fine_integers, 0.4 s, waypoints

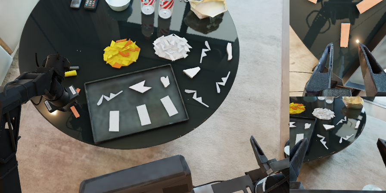R 129 -333 259, 98 2 -21, 4 -100 9, 100. L 409 203 56, 0 -1 -100, 34 -94 1, 36. Camera 103 6 819, 34 -9 -94, -25 -97 0
12897,-33308,25943,24117,1331,19416,9980,40932,20300,5589,30874,5395,53,3580

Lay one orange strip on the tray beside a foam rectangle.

12897,-33308,25943,24117,1331,19416,9980,40327,19837,1152,30910,5370,72,3515
